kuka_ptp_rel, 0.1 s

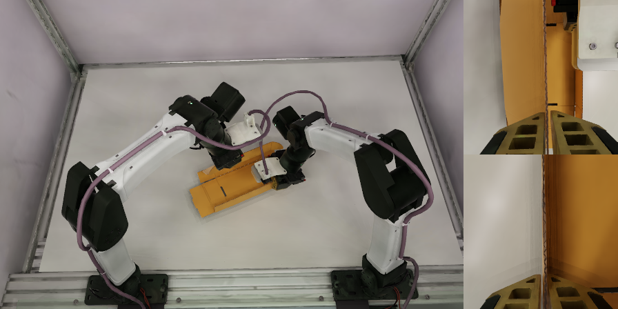R joints 29 110 72 -52 -26 -86, 264 -79 36, -21 38 -90, 91 41 -4, 1. L joints -40 101 91 -63 9 24, 280 35 163, 10 -30 -95, -91 -42 4, 1. Camera -141 21 943, 49 2 -87, -1 -100 -3

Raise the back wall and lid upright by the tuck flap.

R: PTP_REL {A1 -0.01, A2 0.03, A3 0.06, A4 -0.03, A5 -0.01, A6 -0.01}
R: GRIP(0.0)
L: PTP_REL {A1 -0.44, A2 -0.19, A3 -0.26, A4 0.04, A5 -0.17, A6 -0.54}
L: GRIP(0.0)
